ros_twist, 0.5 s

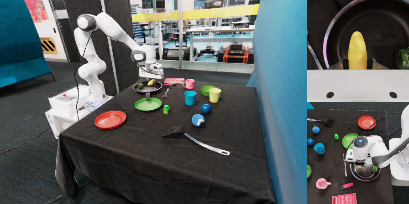R 419 166 89, 0 -1 -100, -100 3 0, 29. Camera 1001 -917 548, -42 78 -46, 90 44 -7

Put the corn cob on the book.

twist: {linear: {x: 0.037, y: 0.104, z: 0.044}, angular: {x: 0.01, y: 0.00, z: 0.08}}
gripper: {position: 0.000}
